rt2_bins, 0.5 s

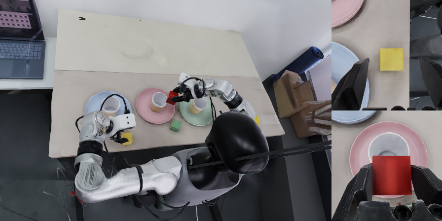R 317 10 143, 23 60 -76, 93 -38 -2, 39. L 176 206 95, 5 -63 -78, -100 -8 1, 57. Camera -80 304 806, 42 -32 -85, -14 -95 29

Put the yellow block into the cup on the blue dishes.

0 138 154 112 128 128 128 193 131 123 92 127 128 130 82
